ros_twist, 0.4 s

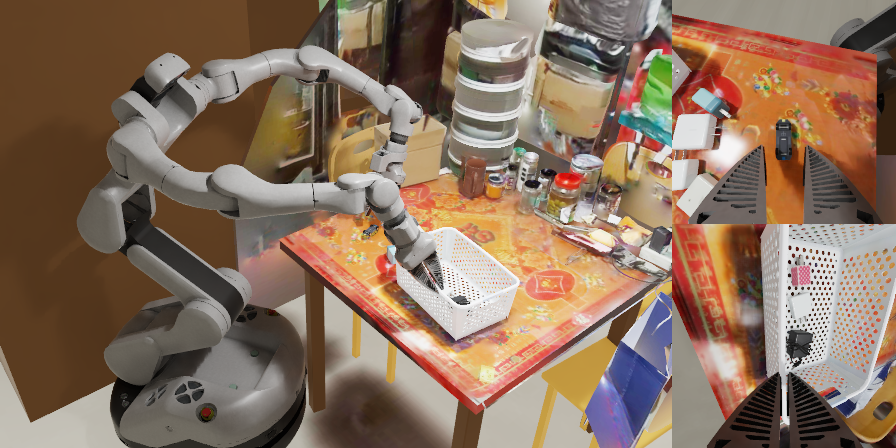R 780 -68 134, 46 17 -87, 58 69 44, 8. L 506 299 65, -14 -39 -91, -95 32 1, 51. Camera 987 -1404 1236, -28 78 -56, 94 34 0

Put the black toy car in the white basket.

right_twist: {linear: {x: 0.000, y: 0.000, z: 0.000}, angular: {x: 0.00, y: 0.00, z: 0.00}}
right_gripper: {position: 0.000}
left_twist: {linear: {x: 0.000, y: -0.004, z: -0.009}, angular: {x: 0.00, y: -0.01, z: 0.00}}
left_gripper: {position: 0.053}
